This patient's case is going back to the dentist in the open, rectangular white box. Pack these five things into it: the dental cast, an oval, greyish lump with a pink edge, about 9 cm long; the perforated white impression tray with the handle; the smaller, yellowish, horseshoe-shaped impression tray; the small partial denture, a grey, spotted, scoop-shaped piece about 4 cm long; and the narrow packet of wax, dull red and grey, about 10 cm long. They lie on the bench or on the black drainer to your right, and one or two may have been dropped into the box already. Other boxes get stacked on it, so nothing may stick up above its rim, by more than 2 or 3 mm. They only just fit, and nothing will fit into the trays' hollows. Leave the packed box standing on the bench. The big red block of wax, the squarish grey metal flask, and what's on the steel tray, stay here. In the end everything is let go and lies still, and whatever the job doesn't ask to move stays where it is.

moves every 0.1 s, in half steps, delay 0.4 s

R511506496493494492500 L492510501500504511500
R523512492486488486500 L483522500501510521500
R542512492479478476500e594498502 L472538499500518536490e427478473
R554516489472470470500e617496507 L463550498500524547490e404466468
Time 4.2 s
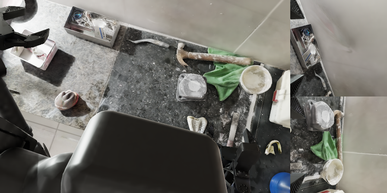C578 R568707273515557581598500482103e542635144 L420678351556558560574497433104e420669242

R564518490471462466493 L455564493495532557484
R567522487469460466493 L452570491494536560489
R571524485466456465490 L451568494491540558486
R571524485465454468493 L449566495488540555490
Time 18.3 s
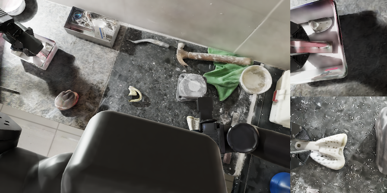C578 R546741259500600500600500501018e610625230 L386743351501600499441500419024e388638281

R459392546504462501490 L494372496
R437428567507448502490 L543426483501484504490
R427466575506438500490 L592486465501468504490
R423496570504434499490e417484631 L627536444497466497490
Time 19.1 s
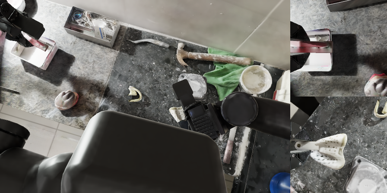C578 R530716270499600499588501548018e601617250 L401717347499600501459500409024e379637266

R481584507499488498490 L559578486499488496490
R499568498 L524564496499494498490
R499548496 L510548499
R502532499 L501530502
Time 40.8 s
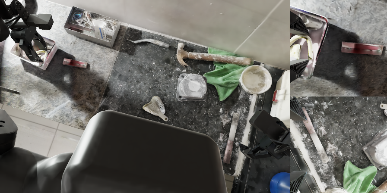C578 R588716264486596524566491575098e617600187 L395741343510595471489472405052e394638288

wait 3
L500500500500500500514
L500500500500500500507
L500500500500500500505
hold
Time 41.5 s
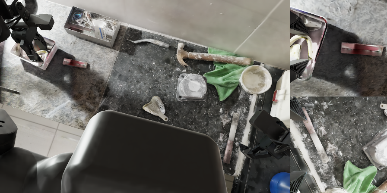C578 R588716264486596524566491575098e617600187 L395741343510595471489472405052e394638288

hold
hold
L499486504
L500472506
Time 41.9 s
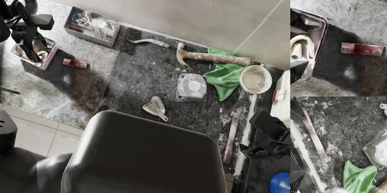C578 R588716264486596524566491575098e617600187 L395741343510595471489472405059e394638288

L498438505
L496414501
L524414485503506497500
L557426465502510495500
L585462442501514496500
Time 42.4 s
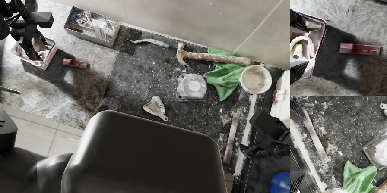C578 R588716264486596524566491575098e617600187 L396737344511595471489472405059e392637287

L601490432502516493500
L614504426501516491495
L612504428502516493495
L616502431504516492494
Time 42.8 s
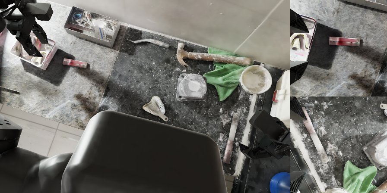C578 R588716264486596524566491575098e617600187 L407721340512595473484475405059e381630280

L619504430503516490500
L621506429503516490500e522548484
L622504431503516490500e531556485
L625504428500516489500
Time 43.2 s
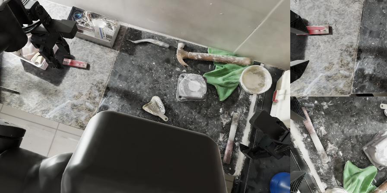C578 R588716264486596524566491575098e617600187 L428721329515595474474478406055e378630275

L624502430502516489500
L625500434502516489494
L625500434503514490494
L626500436505514490494
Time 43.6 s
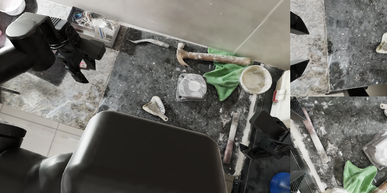C578 R588716264486596524566491575098e617600187 L451722316517595475462483409052e383638273

L627498433504516488500
L624498432503516490500
L624498432503516490500
L621502435503516490500
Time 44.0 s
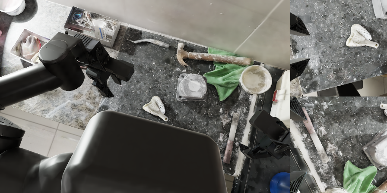C578 R588716264486596524566491575098e617600187 L478723302521595477451490413047e395650272

L613506441504514492500
L593510450502512493495
L576512458502510493495
L545516478503506497500
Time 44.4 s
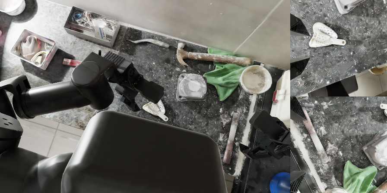C578 R588716264486596524566491575098e617600187 L502724289524594478442496419045e409659272

L524518485
L509512497
L503504497
hold
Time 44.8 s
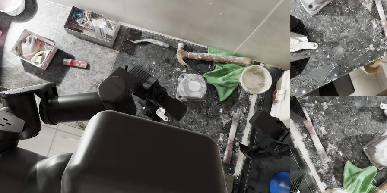C578 R588716264486596524566491575098e617600187 L518727281526594478436500423041e420663272

hold
hold
L500510500
L502522499
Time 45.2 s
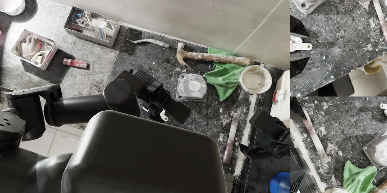C578 R588716264486596524566491575098e617600187 L519728280526594478436500423041e422664271

L501538496
L501548496
L497544497
L497532497
L499522498
L499518498
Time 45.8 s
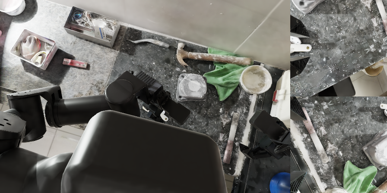C578 R588716264486596524566491575098e617600187 L520735281526594479436501423041e423664270

L500510500498502501460
L498502501498500501460
L501498502500500500470
L500498500500500500483
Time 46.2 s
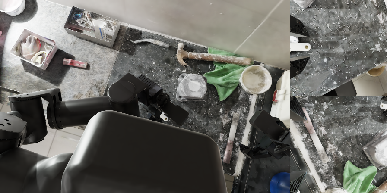C578 R588716264486596524566491575098e617600187 L519740280526594479436500423041e423665269

L500498500500500500483
L500498500500500500483
hold
hold
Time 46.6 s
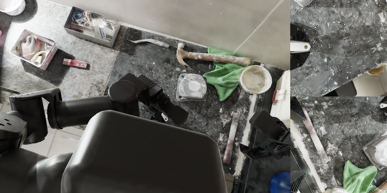C578 R588716264486596524566491575098e617600187 L519740280526594478435500424018e423665269

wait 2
L498482501
L498464501
L491434510500494500490
L478410516501490502490
L443420542502474506490
L410440564503458509490
L386472573502450512490
L383492569501450510490
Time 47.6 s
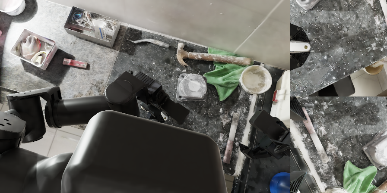C578 R588716264486596524566491575098e617600187 L517731281525594478437498422018e421664270

L374502570501448510490
L376502570503446509490
L376504570503446509490
L377504567503446508490
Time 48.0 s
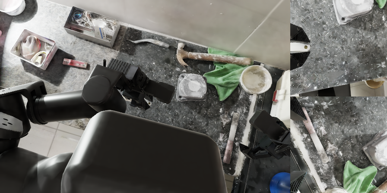C578 R588716264486596524566491575098e617600187 L500720293524596487464497407018e411660271

L376502570504446505490
L376502568503446503490e478502444
L374504568503446501490e492510443
L377508565502444499490
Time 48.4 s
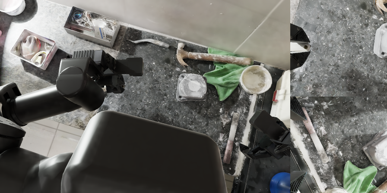C578 R588716264486596524566491575098e617600187 L472720311521598500507499400018e399657264

L377504567504444499490
L378502569506444498490
L378502569507444495490e536524481
L380502568506444494490e544528493
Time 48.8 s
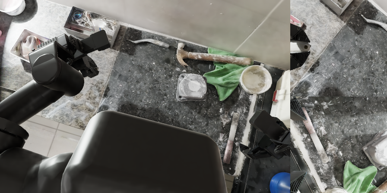C578 R588716264486596524566491575098e617600187 L447719326518598511544502410018e396657256

L387506566505446490490
L391500571507450489490
L408502563507458491490
L425504552507466491490e541512532
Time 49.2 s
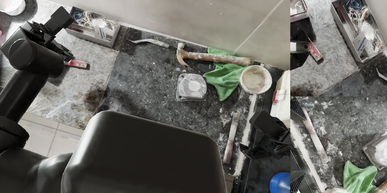C578 R588716264486596524566491575098e617600187 L422720340514597521575504435018e400660254

L456512533504478494490e540512522
L477516519502486495490
L493510509501494497490
L497502503
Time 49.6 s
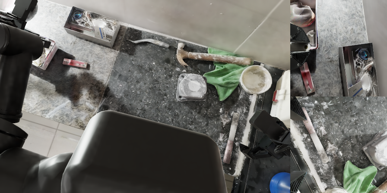C578 R588716264486596524566491575098e617600187 L404720351512595529591502458018e406663257

hold
hold
hold
L500512500
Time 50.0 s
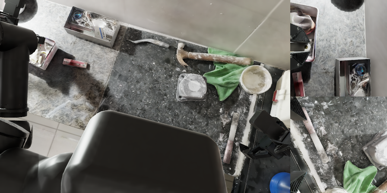C578 R588716264486596524566491575098e617600187 L400722355512594532594500466018e411664260

L503522501500502500490
L506534500
L502540499
L501536497
L502528499
L503518501
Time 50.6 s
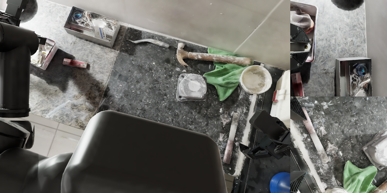C578 R588716264486596524566491575098e617600187 L400726355511594532594501465018e413665260

L502514499
L500508500
hold
hold
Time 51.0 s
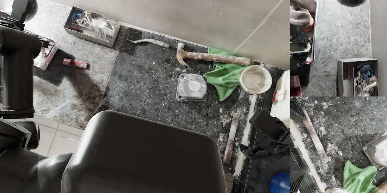C578 R588716264486596524566491575098e617600187 L400732355512594531594500465018e415666259

hold
L501500502500500500514
L501500502500500500508
L500500500500500500506
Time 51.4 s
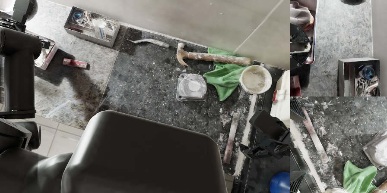C578 R588716264486596524566491575098e617600187 L400733355512594531594500465018e416666259

hold
hold
hold
L500486500
L500470500
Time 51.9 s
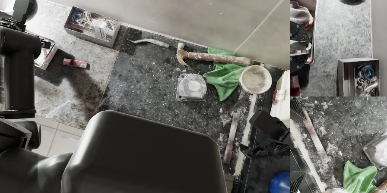C578 R588716264486596524566491575098e617600187 L400733355512594532594500465025e415666259

L505446496499512504500
L512434492498522507500
L524458483496542512505
L536488475493558515505
L540508464490564514508
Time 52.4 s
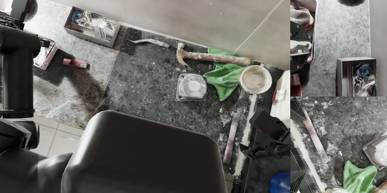C578 R588716264486596524566491575098e617600187 L401727354513594531593499462025e412665259

L539512467491564512506
L537512468493562509508
L539512467493562509505
L539512467494564506507
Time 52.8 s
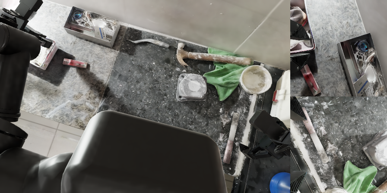C578 R588716264486596524566491575098e617600187 L408722351515596524576504436030e404661257

L539512467493564505505
L533514467494560502507
L534516471494558500505
L524520477496546501506
